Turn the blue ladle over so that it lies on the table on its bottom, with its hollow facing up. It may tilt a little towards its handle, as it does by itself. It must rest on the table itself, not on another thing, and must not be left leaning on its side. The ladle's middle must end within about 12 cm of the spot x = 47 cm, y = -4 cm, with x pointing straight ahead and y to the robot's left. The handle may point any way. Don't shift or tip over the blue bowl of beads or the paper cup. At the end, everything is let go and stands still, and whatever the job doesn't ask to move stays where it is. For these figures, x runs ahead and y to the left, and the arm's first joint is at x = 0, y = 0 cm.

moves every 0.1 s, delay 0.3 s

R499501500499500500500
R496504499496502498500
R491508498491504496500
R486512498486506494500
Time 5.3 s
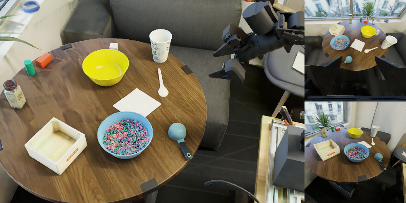C548 R542662428426565518525501597087

R483516497482508492500
R480520496479510490500
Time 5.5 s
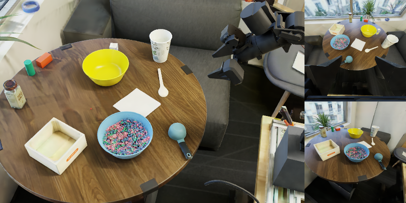C548 R541663428429568516527505596087

R478525494477512489500
R477529494476515487500
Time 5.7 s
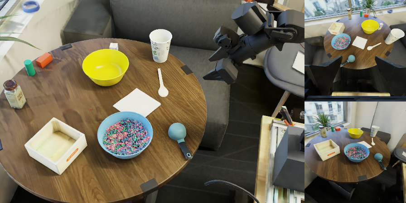C548 R537667428433574512533515593087

R477532493475517484500
R478535493475519483500
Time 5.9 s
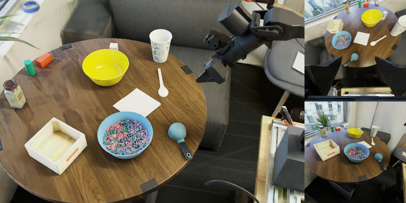C548 R532673426442581503545529584087

R480538492475521481500
R481539491476522480500
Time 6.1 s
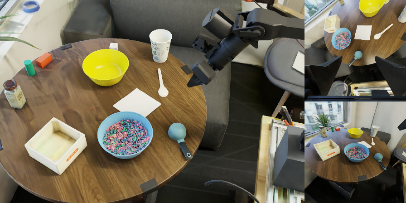C548 R528678426449586498555535576087

R484540491478523479500
R486540491480523479500
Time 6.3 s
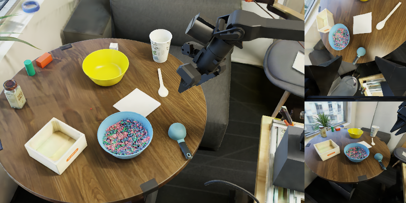C548 R524686424460591489570538560087

R489538491483522479500
R492536491485521480500
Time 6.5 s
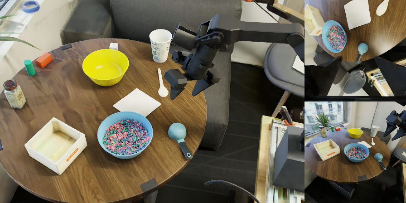C548 R520696422474594478587532537087

R494533492487519481500
R496529492490517483500
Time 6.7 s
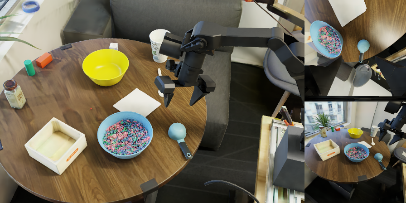C548 R518704420484594471595522520087

R497523494492514486500
R499517496494510490500
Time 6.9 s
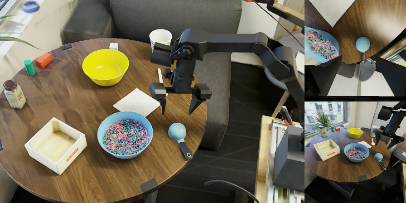C548 R517710419493593465599510506087

R499510497497506494500
R499503499499502498500
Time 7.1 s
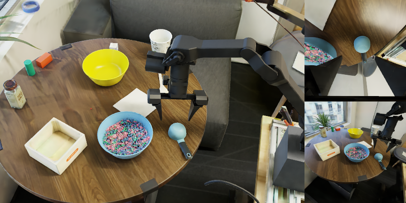C548 R517715417498592461600501497087

hold
hold
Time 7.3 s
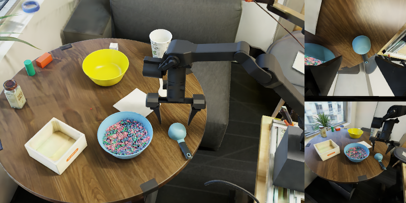C548 R517716417500591459600498494087

hold
hold
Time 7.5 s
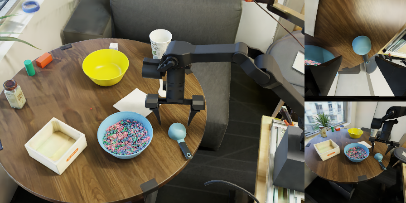C548 R517716417500591459600498493087

R502505500
R505509499
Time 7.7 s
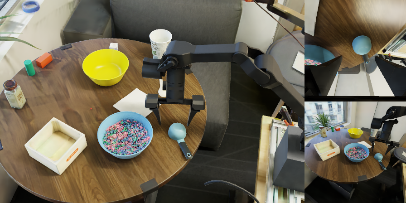C548 R516716417499591459600498493087

R506510498
R505508499
R503506499
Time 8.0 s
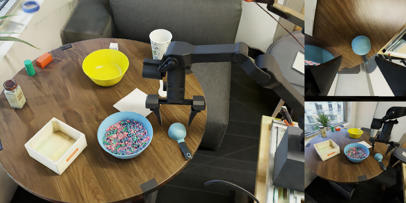C548 R518718417500591459600497493087

R502506500
R502507500
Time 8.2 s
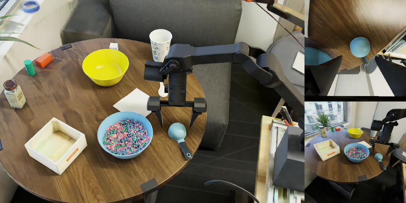C548 R519720416500591459600497493087

R501507499
R501506499
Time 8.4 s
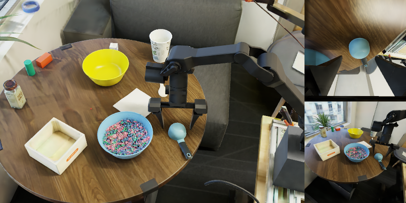C548 R519721416500591459600497493087

R501505499
R501505500
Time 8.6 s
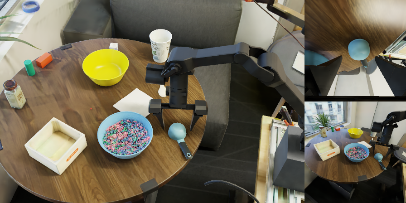C548 R519722416500591459600497493087

R500504500
R501503499
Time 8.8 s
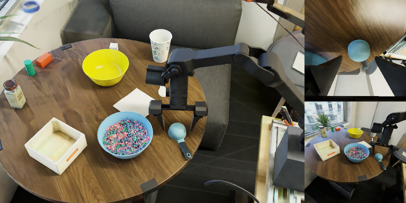C548 R520724416500591459600497494087

R500502499
R500503500
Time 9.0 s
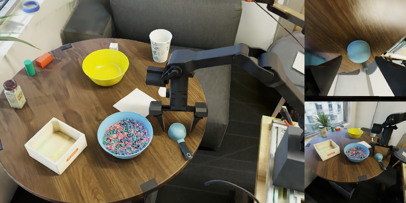C548 R520725416500591459600498494087

R500504499
R500505500
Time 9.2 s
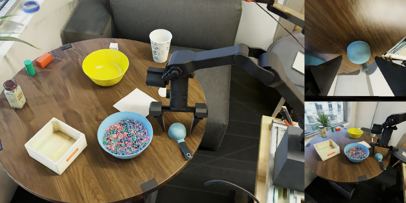C548 R520725416500591459600498494087

R500505499
R501505500
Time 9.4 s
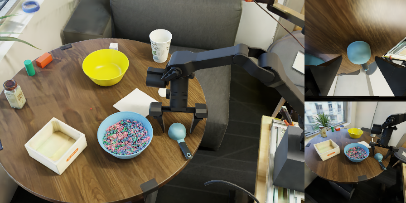C548 R520726416499591459600498494087

R500504499
R500504499
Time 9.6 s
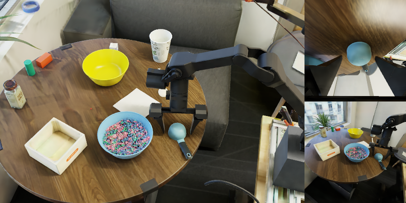C548 R520727415499591459600498494087

R500503500
R501502500
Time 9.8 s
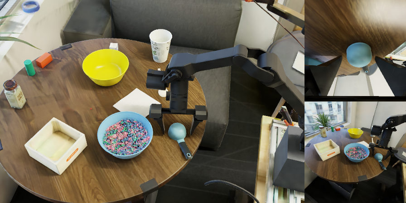C548 R520727415499591459600498494087

hold
hold
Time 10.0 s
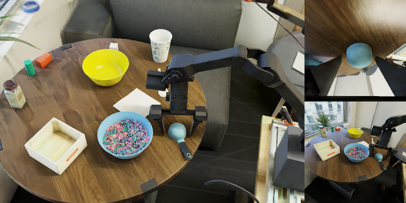C548 R520728415499591459600498494087

hold
R500501500500501499460
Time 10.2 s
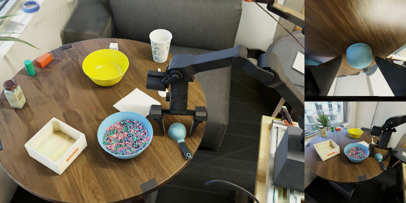C548 R520728415499591459600498494087

R500500500500501500460
R500500500500500500460
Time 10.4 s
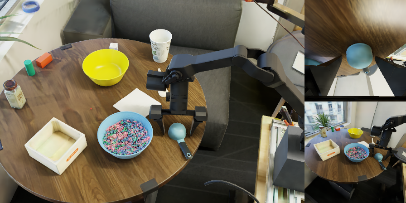C548 R519728415499591459600498494079

R501501500500500499460
R500500500500500500460
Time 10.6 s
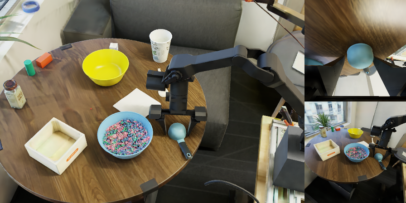C548 R519728415498591459600499493055

R500500500500500500460
hold
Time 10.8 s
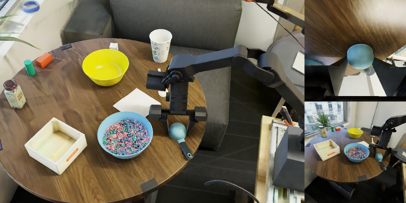C548 R519728415499591459600498493055

R500494501501499503490
R499488501502498506490
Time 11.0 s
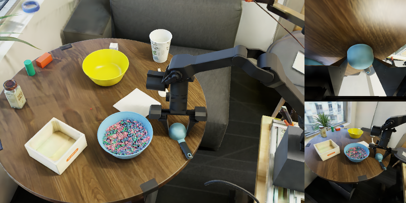C548 R519728415499591459600498493055

R499485502505497513490
R498485502507496518490
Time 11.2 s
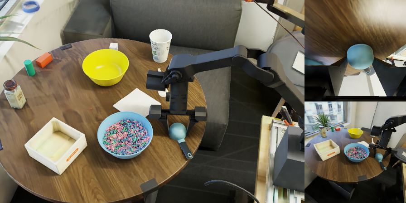C548 R520728415499591459600498493055

R498486503507496520490
R497485503507496520490
